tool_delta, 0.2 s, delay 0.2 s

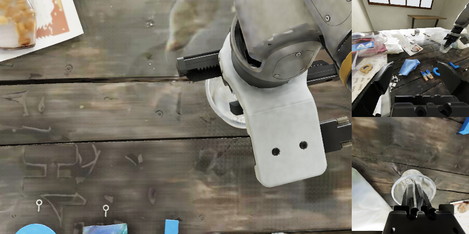R 55 677 176, -6 100 -2, -97 -6 -22, 4. L -271 558 26, 37 25 90, 93 -8 -36, 82. Camera 704, -1 97 23, 100 1 0

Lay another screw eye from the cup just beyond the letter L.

R500502498500500499496 L500500500
